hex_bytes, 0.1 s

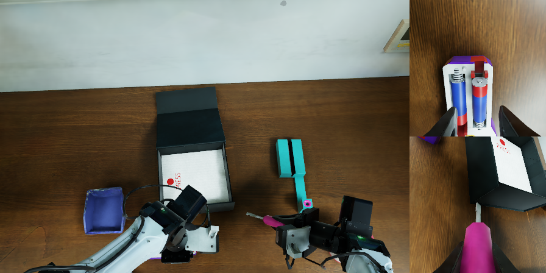R 166 830 203, -74 54 41, 2 -58 81, 21. L -69 883 158, 9 100 -2, 2 -2 -100, 31. Camera 941, -1 88 47, 100 1 0

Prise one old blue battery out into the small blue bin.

8038027FF800800800EDE806803831800800800B57
